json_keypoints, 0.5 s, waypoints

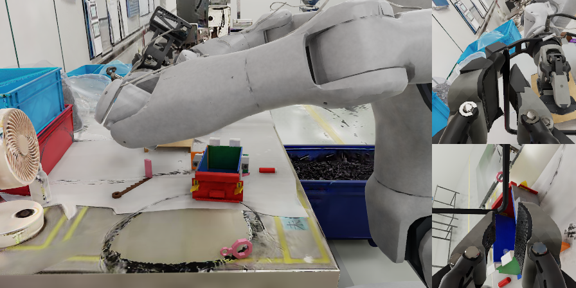R 527 -63 142, 6 98 -17, 50 -17 -85, 16. L 544 10 269, -5 -98 17, -87 -4 -50, 3. Camera 447 791 400, -2 -93 -38, -100 2 0
{"right": {"points": [519.3, -180.9, 162.6, 517.5, -59.7, 158.0, 535.6, -66.0, 127.0]}, "left": {"points": [550.3, 128.2, 249.1, 533.7, 9.6, 263.4, 553.9, 10.5, 274.9]}}

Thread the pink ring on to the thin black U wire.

{"right": {"points": [521.2, -142.3, 155.9, 518.0, -21.0, 150.9, 536.3, -27.4, 119.6]}, "left": {"points": [550.3, 128.2, 248.9, 535.1, 9.7, 264.1, 552.5, 10.5, 274.0]}}
